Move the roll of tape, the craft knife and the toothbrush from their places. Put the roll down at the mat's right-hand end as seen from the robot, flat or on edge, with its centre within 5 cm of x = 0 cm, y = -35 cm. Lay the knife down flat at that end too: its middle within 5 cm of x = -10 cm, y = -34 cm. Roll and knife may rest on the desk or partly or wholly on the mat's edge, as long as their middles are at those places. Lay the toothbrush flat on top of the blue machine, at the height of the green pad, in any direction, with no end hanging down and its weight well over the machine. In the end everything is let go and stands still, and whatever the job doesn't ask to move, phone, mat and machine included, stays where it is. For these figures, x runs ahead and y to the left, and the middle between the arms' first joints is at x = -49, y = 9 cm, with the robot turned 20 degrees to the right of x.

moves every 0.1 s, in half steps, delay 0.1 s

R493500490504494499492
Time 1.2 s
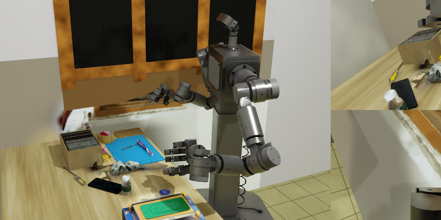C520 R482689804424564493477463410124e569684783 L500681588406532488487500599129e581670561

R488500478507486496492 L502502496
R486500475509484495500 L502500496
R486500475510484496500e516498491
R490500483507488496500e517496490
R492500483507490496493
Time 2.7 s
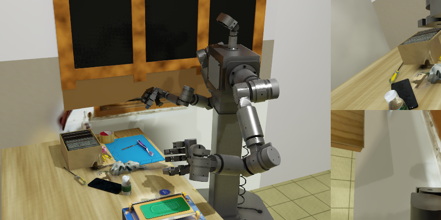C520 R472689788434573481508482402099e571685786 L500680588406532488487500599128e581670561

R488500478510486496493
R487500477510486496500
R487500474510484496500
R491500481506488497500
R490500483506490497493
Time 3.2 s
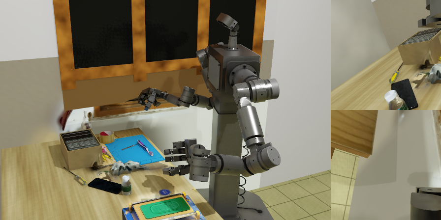C520 R469689783439577479520489403090e572685787 L500680588406532488487500599128e581670561

R488500478510486496493e506500497
R486498475510484496500e508500500
R488500475509484495500
R491500481506488497500
R490500483507490499493
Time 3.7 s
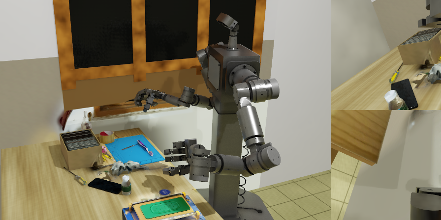C520 R465689777445580477531494405083e572686788 L500680588406532488487500599128e581670561

R488500478510486496493
R487500474509484495500e503500500
R486500475510484496500e504500499
R492500483507490496500
R492500483506490497494
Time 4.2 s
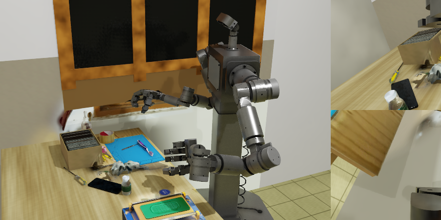C520 R462689771450583476543500410075e571686789 L500680588406532488487500599128e581670561

R487500477509486498494
R486500475510484496500
R486500475510484496500
R491498481506488497500
R491500481506488497493e503500497
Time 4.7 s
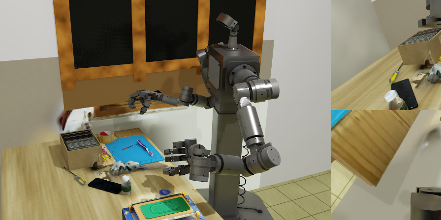C520 R458689766455586476554504416068e569686791 L500680588406532488487500599128e581670561

R488500478510486496493e500500497
R488500475510486496500
R486500475510484496500
R490500483507488496500
R491500481506490497493
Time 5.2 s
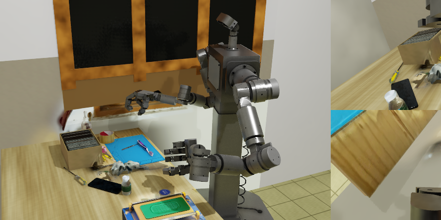C520 R455689760461589477564508423060e567686792 L500680588406532488487500599128e581670561

R488500475509486498493
R486500475510484496500
R487500477510484496500
R491500481506488497500
R490500483506490497494
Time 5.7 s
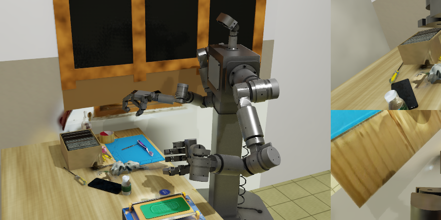C520 R452689755467592479573511432052e563686795 L500680588406532488487500599128e581670561

R488500478509486498494
R486500475510484496500
R486502475510484496500
R491500481506490497500
R490500483506490497493
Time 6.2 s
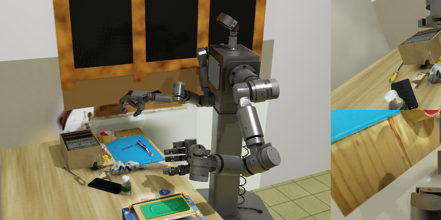C520 R448688750472594481581513442045e557686797 L500680588406532488487500599128e581670561

R487502480509486498493
R484502477509484498500
R486502475509486498500
R487502480509488498500
R485502481509488498493
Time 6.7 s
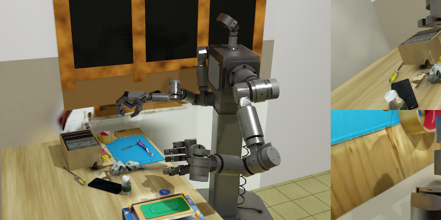C520 R444689744476596484587514453037e550684800 L500680588406532488487500599128e581670561

R484504479509488498493
R484504479507488499500
R484504479507486499500
R483506478509486498500
R488504484507490499500
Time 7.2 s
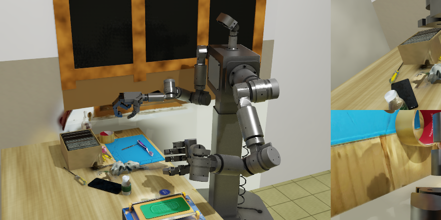C520 R440689738480597487592514464029e542682802 L500680588406532488487500599128e581670561

R487506485506492500496
R481510485506492500500
R480510483504492502500
R480508483504492502500
R480510483506492500500
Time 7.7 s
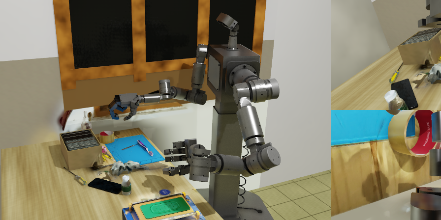C520 R435691734481598489595516472025e536679803 L500680588406532488487500599128e581670561

R480510483506492500500
R481510485504492502500
R485508487503494500500
R486508491
R485510492501498501500
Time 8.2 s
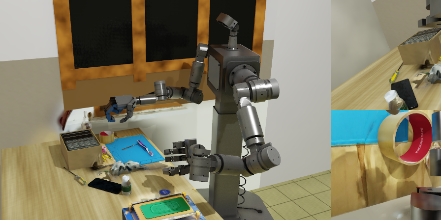C520 R430693730481598490596516478025e531676802 L500680588406532488487500599128e581670561

R485512492
R488510492503498503500
R489508494
R490508495503498503500
R490508495
